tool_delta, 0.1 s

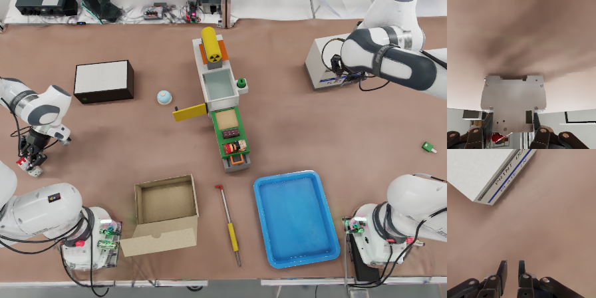R 406 798 557, 0 100 0, 79 0 -61, 15. L -795 992 315, -57 52 -63, 74 0 -68, 45. Camera 1053, -1 94 35, 100 1 0

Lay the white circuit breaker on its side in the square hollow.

R500500500500500500499 L487500492500500500460
